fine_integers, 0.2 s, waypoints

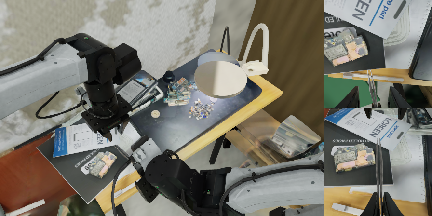R 173 19 94, 60 61 -51, 71 -71 -1, 7. L 243 79 140, -7 -3 -100, 62 -79 -2, 31. Camera -92 -32 658, 62 -2 -78, -4 -100 0
17290,1871,9441,-22574,-9328,-12751,734,24328,7884,13979,29650,10237,-1188,3074

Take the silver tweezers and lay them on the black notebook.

18690,2051,9523,-23283,-8359,-13518,0,24319,7890,13991,29646,10247,-1186,3012
